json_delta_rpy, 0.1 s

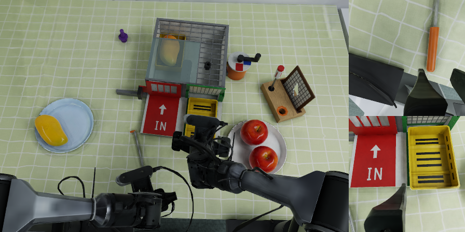R 245 -64 85, 57 -4 -82, -10 -100 -2, 100. L 65 74 67, 16 8 -98, 32 -95 -3, 41. Camera -6 0 850, 38 2 -92, 4 -100 0

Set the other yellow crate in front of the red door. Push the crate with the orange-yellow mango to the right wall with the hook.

{"right": {"position": {"x": 3.3, "y": -0.2, "z": -4.2}}, "left": {"position": {"x": 0.3, "y": 0.4, "z": -5.7}, "grip": 0.42}}
